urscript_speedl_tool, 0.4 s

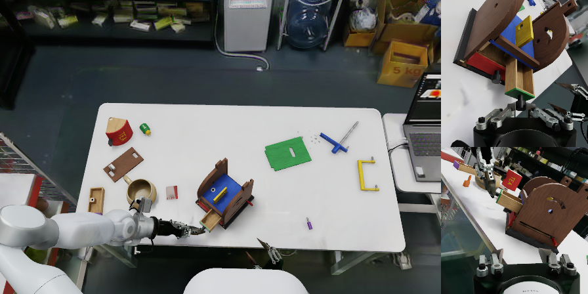R 88 1289 284, -55 31 77, 61 -49 63, 61. L -89 1267 333, 83 56 7, 52 -71 -47, 17. Camera 1338, -2 89 46, 100 2 0

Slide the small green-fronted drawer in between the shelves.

speedl(in_tool([0.000, 0.000, 0.000, 0.00, 0.00, 0.00]), a=5) # right
rq_move(79) # right
speedl(in_tool([0.066, 0.000, 0.050, 0.00, 0.00, 0.00]), a=5) # left
rq_move(255) # left
